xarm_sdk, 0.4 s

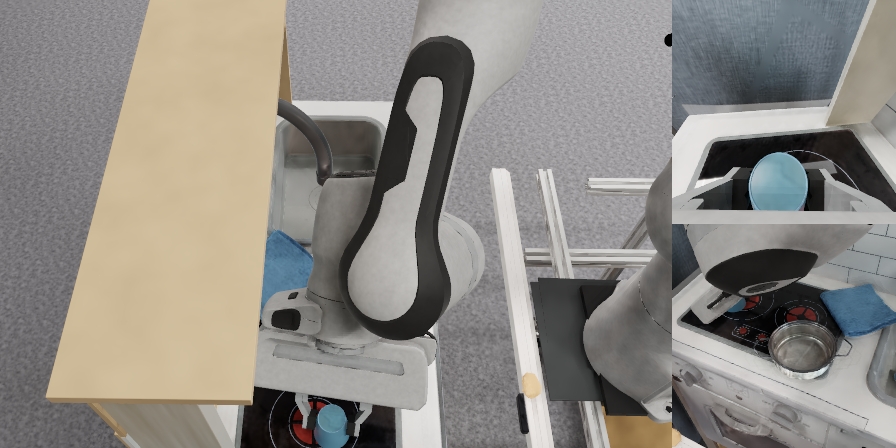R 387 109 43, 10 70 -71, 99 -14 0, 35. Camera 379 326 783, 1 -55 -84, -100 -2 0
arm.set_servo_cartesian([386.7, 108.9, 43.4, 179.8, -45.0, 82.2])
arm.set_gripper_position(385)

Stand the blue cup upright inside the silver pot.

arm.set_servo_cartesian([376.4, 101.2, 82.3, 184.3, -29.6, 81.3])
arm.set_gripper_position(363)
